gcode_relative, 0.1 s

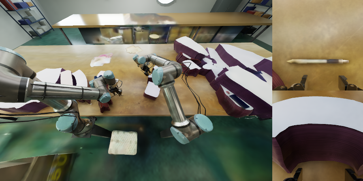R 666 -201 33, -17 -64 -75, -97 26 0, 74. L 331 203 52, 0 0 -100, -24 -97 0, 58. Camera -118 -18 777, 57 1 -82, 0 -100 -1

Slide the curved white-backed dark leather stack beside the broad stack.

T1 G91 G1 X-0.3 Y-0.3 Z-0.9
T2 G91 G1 X-0.2 Y0.0 Z-0.9 A0.0 B0.0 C0.0 S57.3
